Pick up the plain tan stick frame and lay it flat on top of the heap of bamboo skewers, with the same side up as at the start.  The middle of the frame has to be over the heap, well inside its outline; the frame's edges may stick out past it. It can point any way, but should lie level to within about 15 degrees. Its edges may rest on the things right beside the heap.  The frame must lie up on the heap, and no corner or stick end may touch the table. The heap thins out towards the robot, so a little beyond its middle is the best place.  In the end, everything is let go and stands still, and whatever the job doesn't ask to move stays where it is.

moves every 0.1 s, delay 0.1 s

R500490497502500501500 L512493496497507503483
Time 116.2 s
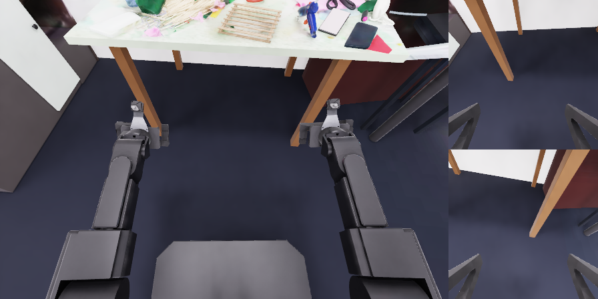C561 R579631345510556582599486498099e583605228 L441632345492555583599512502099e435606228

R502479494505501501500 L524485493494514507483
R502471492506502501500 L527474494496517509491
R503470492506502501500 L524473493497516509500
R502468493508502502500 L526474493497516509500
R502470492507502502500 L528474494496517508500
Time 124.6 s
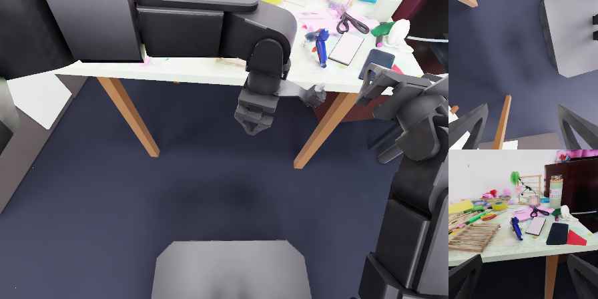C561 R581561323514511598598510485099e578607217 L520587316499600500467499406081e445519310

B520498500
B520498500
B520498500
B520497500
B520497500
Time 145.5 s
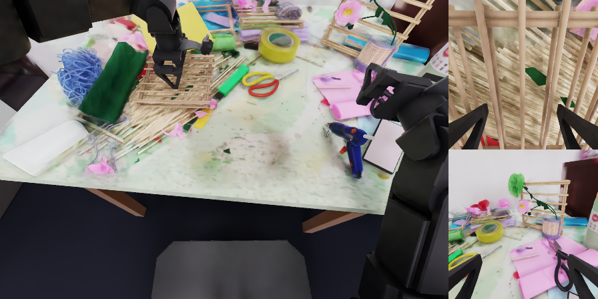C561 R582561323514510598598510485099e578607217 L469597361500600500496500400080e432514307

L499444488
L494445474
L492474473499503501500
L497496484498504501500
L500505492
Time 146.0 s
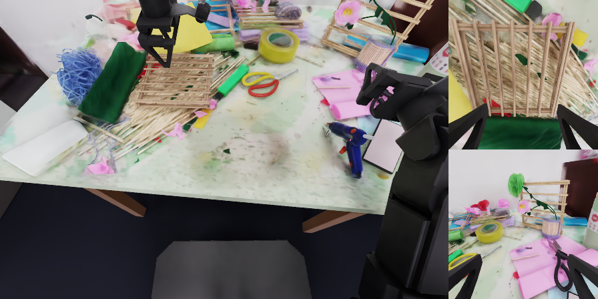C561 R582561323514510598598510485099e579607217 L469576356500600502497502400080e424502303

L501503494
L502502494
L502502494e496504499
L501502496e496503499
L502501497
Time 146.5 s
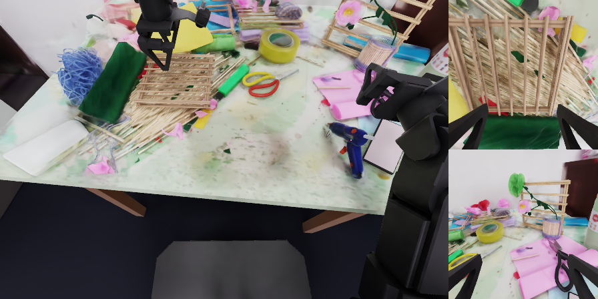C561 R582561323514510598598510485099e578607217 L469578355498600501496500400080e424502303

hold
L499498500
L499499501
L498498501
L498498501
L499499501
hold
hold
L498499501
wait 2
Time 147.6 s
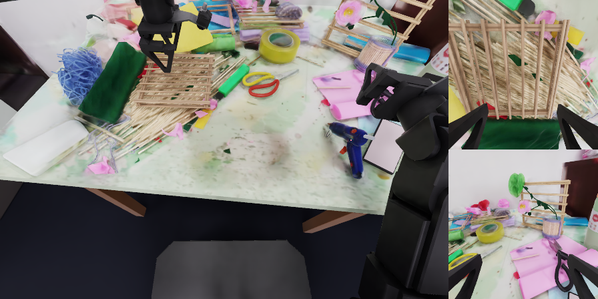C561 R582561323514510598598510485099e578607217 L470578354499600500495500400080e424503303

hold
hold
hold
hold
hold
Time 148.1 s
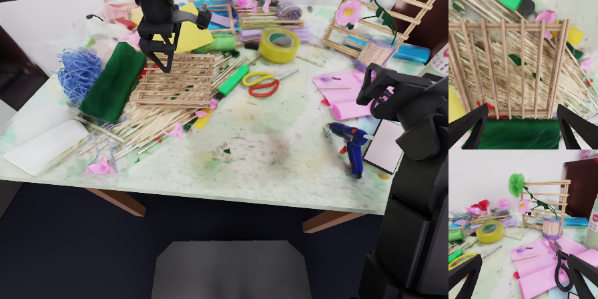C561 R582561323514510598598510485099e578607217 L470578354499600500495500400080e424503303

hold
hold
hold
hold
hold
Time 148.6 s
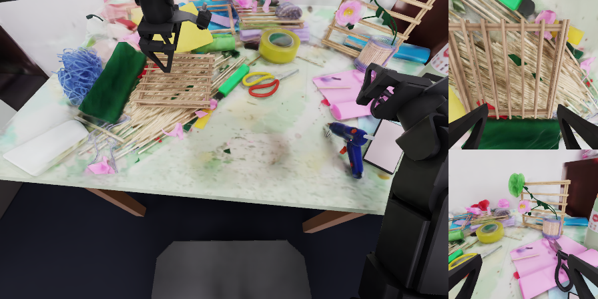C561 R582561323514510598598510485099e578607217 L470578354499600500495500400080e424503303

hold
hold
hold
hold
hold
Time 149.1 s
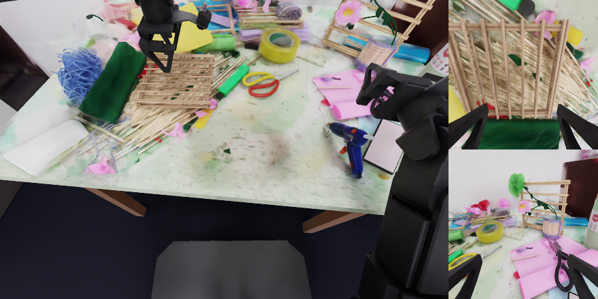C561 R582561323514510598598510485099e578607217 L470578354499600500495500400080e424503303

done
